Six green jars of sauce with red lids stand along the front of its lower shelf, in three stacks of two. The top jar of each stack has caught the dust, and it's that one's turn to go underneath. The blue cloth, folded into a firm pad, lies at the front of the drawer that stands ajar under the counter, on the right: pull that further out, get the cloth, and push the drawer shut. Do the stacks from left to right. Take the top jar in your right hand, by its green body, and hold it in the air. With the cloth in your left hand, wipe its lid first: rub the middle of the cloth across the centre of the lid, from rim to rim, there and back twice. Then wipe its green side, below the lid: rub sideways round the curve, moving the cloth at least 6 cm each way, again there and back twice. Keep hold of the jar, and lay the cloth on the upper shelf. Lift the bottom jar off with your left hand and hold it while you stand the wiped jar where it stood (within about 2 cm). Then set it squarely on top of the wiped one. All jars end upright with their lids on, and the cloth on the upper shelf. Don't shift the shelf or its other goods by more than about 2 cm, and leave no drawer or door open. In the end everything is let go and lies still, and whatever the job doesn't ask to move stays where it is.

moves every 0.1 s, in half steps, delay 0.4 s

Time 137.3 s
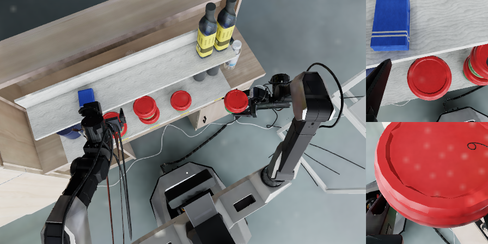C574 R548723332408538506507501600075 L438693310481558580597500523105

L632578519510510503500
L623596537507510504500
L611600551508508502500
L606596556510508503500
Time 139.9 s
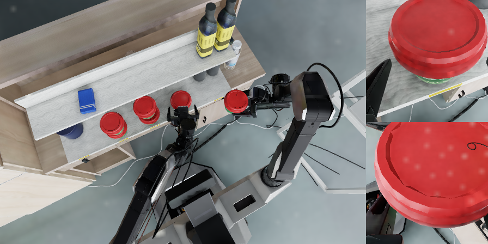C574 R548723332408538506507501600075 L496748341491538592600500510105

L497504501
hold
hold
L500502500500500500460
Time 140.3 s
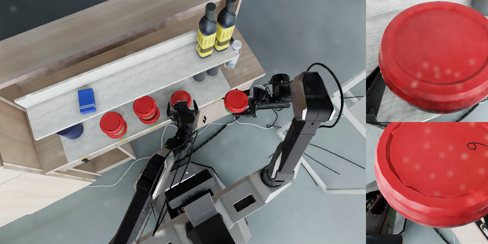C574 R548723332408538506507501600075 L496750345491538592600499510105

L500502500500500500460
L498502499500500500466
L501502498500500500483
L500502500500500500482
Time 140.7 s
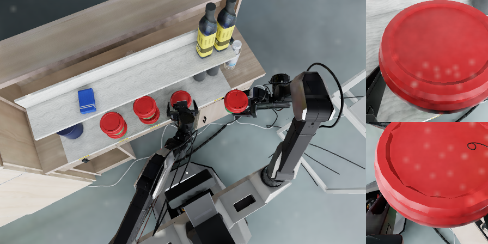C574 R548723332408538506507501600075 L496749345491537592600499510093

L500502500500500500482
hold
hold
hold
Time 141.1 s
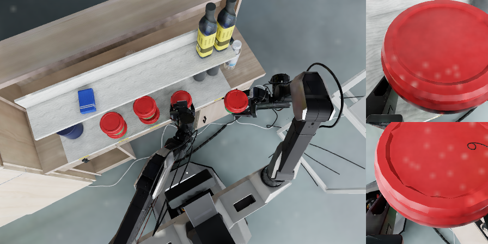C574 R548723332408538506507501600075 L495749345491537592600500510077

hold
L501488498
L501472498
R483510498 L508460472
R465520498 L513450448
R427540489 L522438410
R401558482 L538426384506502497490
R375572480 L509410379509502496490
R354584478 L474404385509502496490
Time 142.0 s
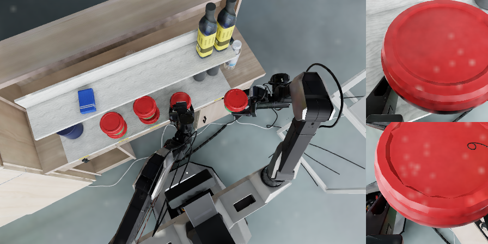C574 R545725334408538509509501600075 L494749338489541590599503511077

R341582489 L430404400507498495490
R335580500 L399406416507496495490
R351564513497494501490 L401412426507496495490
R383546525498494499490 L406418430509496496490
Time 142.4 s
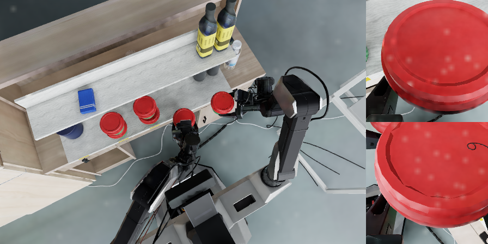C574 R532732334408539509510499600075 L497740316492541591600503507077

R412524544 L432434449508498497490
R419512555 L451446465506498497490
R444520538 L476462485506498497490
R467528519 L489468499509498496490
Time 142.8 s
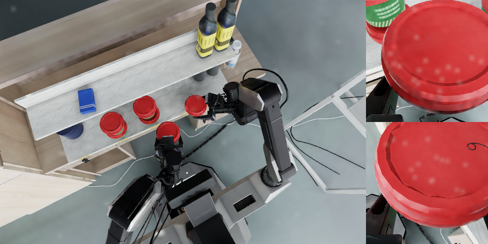C574 R506744336408539505507503600075 L479728300491541591600502509077

R489534508 L497474505509498496490
R495530506 L499476506508498497490
R495514506 L499478506506498497490
R498510504 L499478506506498497490
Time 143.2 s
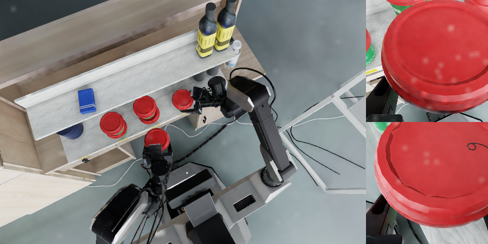C574 R496748343408539506507502600075 L473724295491541591600502509077

R499506502 L499480506506500497490
R499508502 L500486504
R499508502 L499494502
R499506502
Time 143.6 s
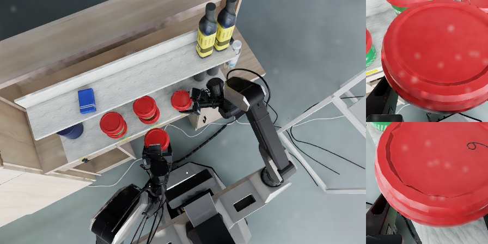C574 R495750344408538506507501600075 L473723295491540591600502509077

R500506500
R500506500
R500506500
R500506500
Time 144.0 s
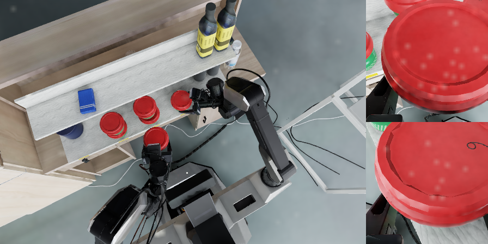C574 R495750344408538506507500600075 L473722296491538592600500509077

R502504501
hold
hold
hold
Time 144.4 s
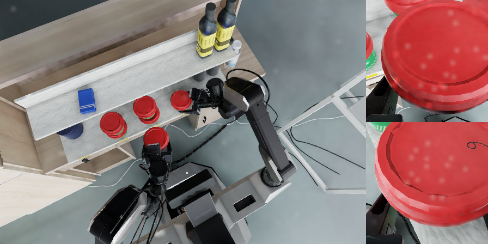C574 R494750344408538507508500600075 L473722296491538592600500509077

R503502499500500500532
R503502499500500500532
R501500498499498502524
R497492501501498503506
R498492499
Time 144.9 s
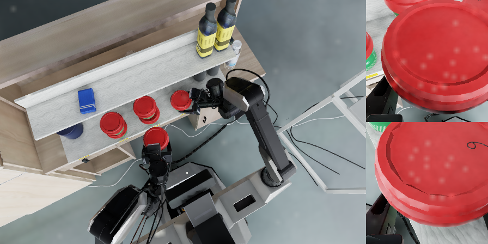C574 R495751344408538508508500600081 L473722296491538592600500509077

R498494499
R500496500
R519492499 L516500513
R540486496 L532502526
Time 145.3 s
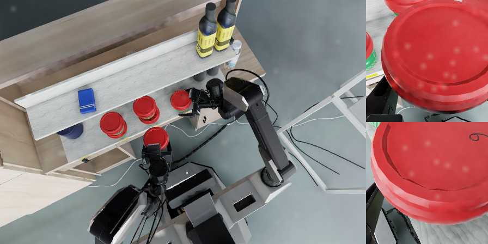C574 R495751344408538507508501600105 L473722296491538592600500509077

R569478498 L561504552
R587470498 L586510569
R599460500 L607508585
R604452500 L612508592
R610428497 L589508603
R615406495 L565510608
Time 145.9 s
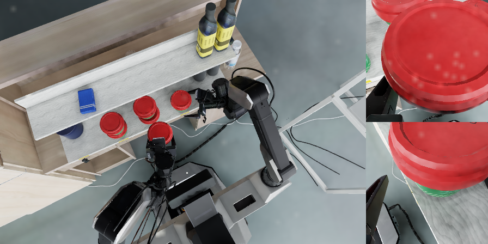C574 R505748342408538505506501600105 L481722305490538592599501510077

R612394497504506502500 L524510605
R606392501506506501500 L495512601
R579414505506506501500 L472512596
R557434507506506501500 L471514591
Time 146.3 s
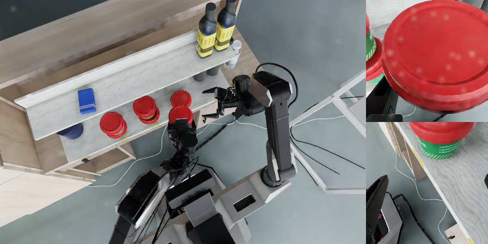C574 R525739339408539503505503600105 L499724323492539592600500508077

R530464507 L483522559
R513486505 L493528530
R503496504 L500532509
L509530500
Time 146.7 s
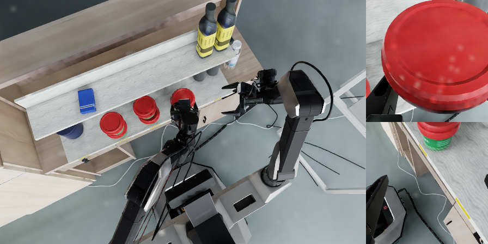C574 R541724338408538506506501600105 L496727341492539592600500509077

L508518497
L506518497
L505518496
L505518496
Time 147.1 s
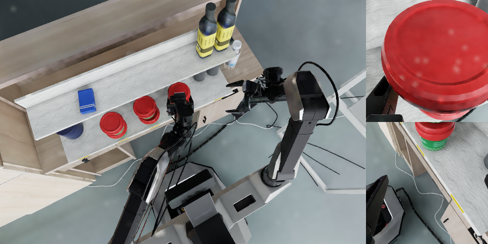C574 R542722339408538507507500600105 L493730346490537592599499511077

L505518494
L505518494
L505516496
L505512496
L505510496
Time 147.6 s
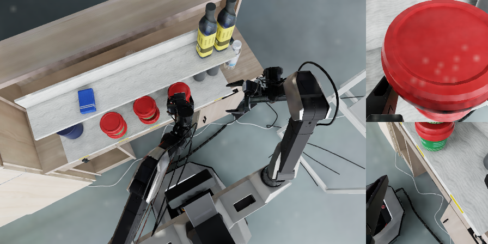C574 R542722339408538507507500600105 L493730346490536593599499511077

L504506497
L504506497
L504506497
L504504497
L504504497
L503504499
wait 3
L500502500500500500524
L500502500500500500524
L498502499500498500519
L492496503
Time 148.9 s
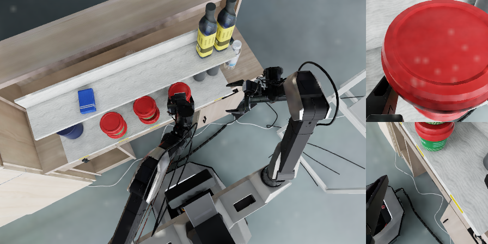C574 R542722339408538507507500600105 L494730346491537593599499510077

L491492504
L492492503
L495494502
L498492486
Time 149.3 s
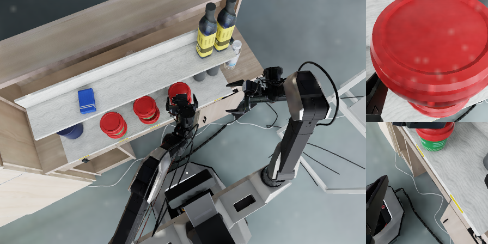C574 R542722339408538507507500600105 L495732345492538592600500509099

L502490470
L505480446
L513472428
L514470417
L510470415
L484464410
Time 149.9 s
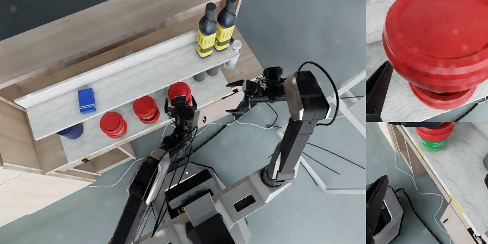C574 R542722339408538507507500600105 L494731341490538592599500511100

L461456405
L440446403
L431442403
L431448412
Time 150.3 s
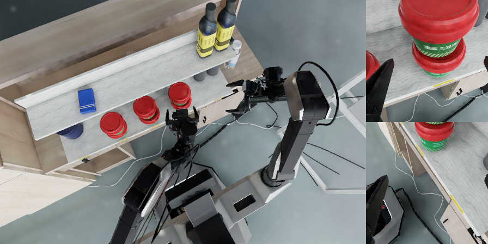C574 R542722339408538507507500600105 L495726325491538592599500510100

L436454419
L455466440
L468476458
L483486480
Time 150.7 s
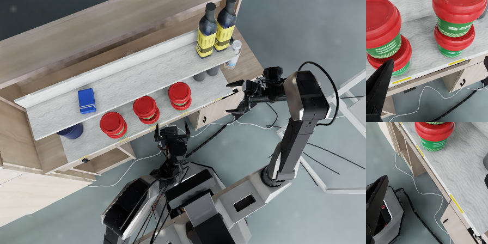C574 R542722339408538507507500600105 L484716307491538592600500510100

L491498491
L496500498
hold
hold
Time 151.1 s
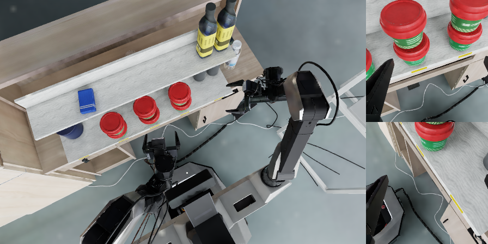C574 R542722339408538507507500600105 L477710298491537592600499510100

hold
hold
hold
hold
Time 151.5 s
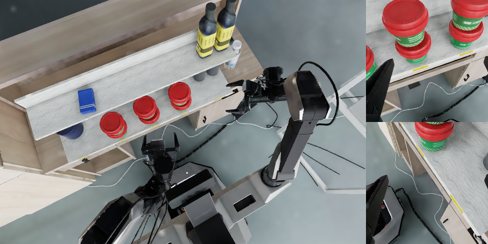C574 R542722339408538507507500600105 L477710298491537592600500510100

hold
hold
hold
hold
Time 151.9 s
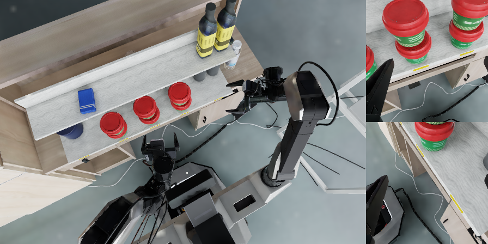C574 R542722339408538507507500600105 L477710298491537592600500510100

hold
hold
hold
hold
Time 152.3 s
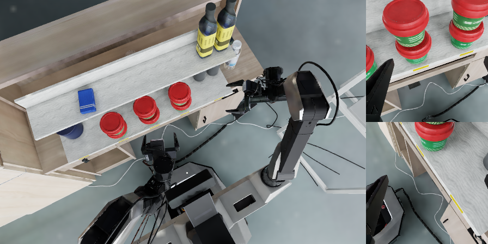C574 R542722339408538507507500600105 L477710298491537592600500510100

done
